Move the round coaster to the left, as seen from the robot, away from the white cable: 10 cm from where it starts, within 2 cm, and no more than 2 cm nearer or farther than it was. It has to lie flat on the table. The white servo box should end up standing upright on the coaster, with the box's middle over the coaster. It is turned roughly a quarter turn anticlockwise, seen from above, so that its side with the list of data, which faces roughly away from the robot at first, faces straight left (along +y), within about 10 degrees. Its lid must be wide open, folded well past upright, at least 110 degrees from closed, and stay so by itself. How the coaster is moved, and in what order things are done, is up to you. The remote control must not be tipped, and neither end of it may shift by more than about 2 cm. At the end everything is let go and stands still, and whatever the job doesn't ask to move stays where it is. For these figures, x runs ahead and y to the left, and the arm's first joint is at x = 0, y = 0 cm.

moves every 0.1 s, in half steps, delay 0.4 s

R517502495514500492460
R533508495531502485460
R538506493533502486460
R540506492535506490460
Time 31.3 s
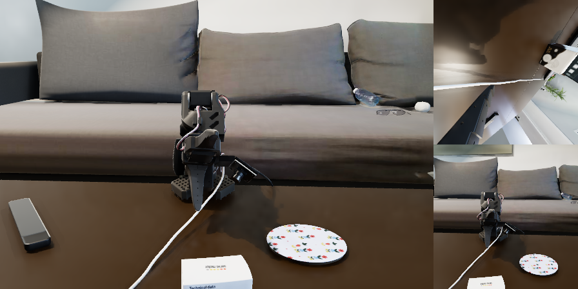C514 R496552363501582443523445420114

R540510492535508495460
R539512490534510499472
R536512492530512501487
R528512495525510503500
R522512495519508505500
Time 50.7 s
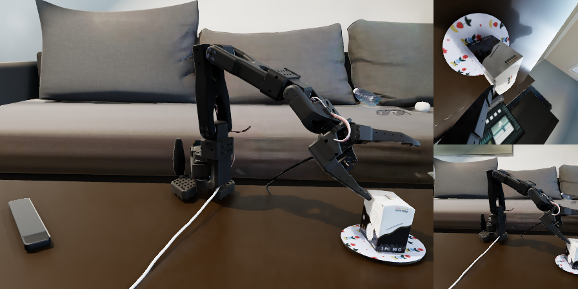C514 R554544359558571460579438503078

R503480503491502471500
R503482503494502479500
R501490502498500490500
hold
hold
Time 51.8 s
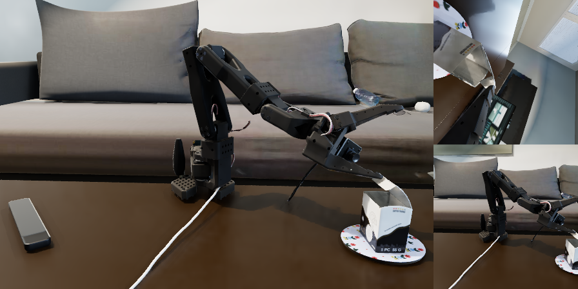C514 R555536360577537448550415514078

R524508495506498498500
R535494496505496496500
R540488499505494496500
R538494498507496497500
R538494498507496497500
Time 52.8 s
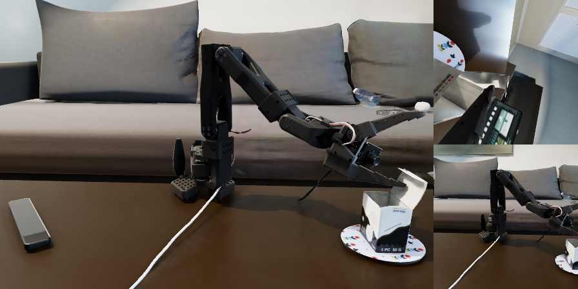C514 R563538359580535452543410505078

R446494496506514498500
R455492497504512498500
R474500500503506501500
R466482497504510500500
R448462495506516498500
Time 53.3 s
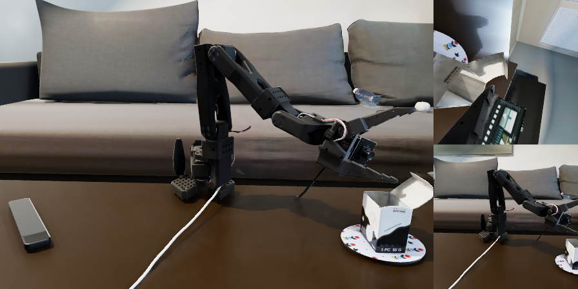C514 R559537359579535450540408499078

R466474497503512497500
R491498499
R497506499
R497506499
R497506499
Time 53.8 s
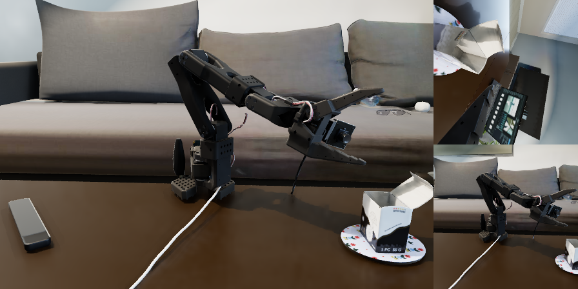C514 R549531359575534443537407494078

R497504499
hold
hold
hold
hold
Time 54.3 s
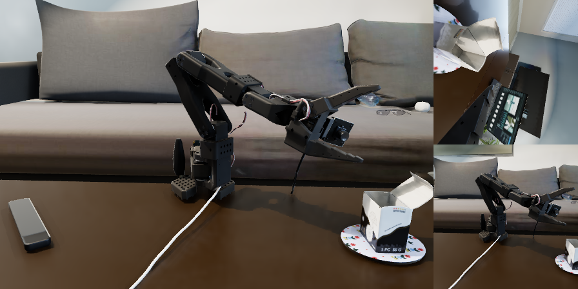C514 R549530359575534443537407493078

hold
hold
hold
hold
hold
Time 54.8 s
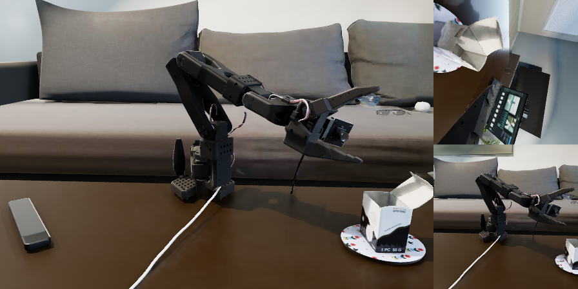C514 R548531359575534443537407493078

hold
hold
hold
hold
hold
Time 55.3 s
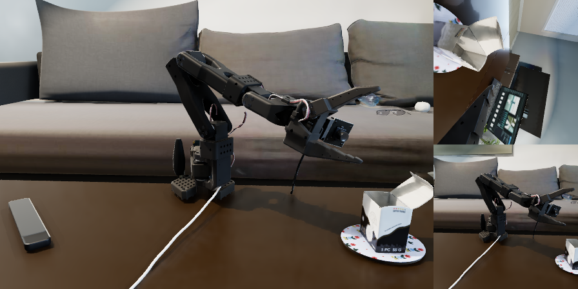C514 R548531359575534443537407493078

done
